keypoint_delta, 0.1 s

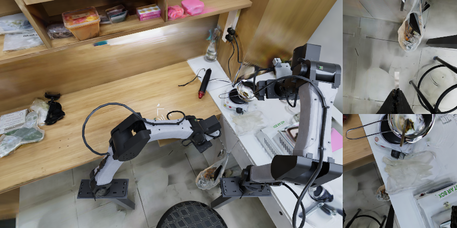R 373 549 442, 1 89 45, 100 -1 1, 94. L 150 826 353, 29 95 13, 49 -4 -87, 2. Camera 857, 0 84 54, 100 0 0

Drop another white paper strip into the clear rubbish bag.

R500500500 L572515486535483510544482504
